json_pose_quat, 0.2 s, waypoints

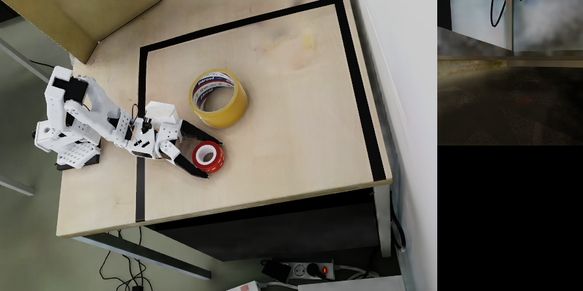R 251 -77 15, 92 -25 -30, 26 96 0, 52. Camera 481 -377 631, -30 43 -85, 94 -4 -35
{"arm": {"position": [0.251, -0.077, 0.015], "rotation": [0.586, 0.107, 0.799, -0.080], "gripper": 0.052}}

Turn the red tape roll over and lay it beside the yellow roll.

{"arm": {"position": [0.250, -0.070, 0.020], "rotation": [0.583, 0.104, 0.802, -0.076], "gripper": 0.066}}
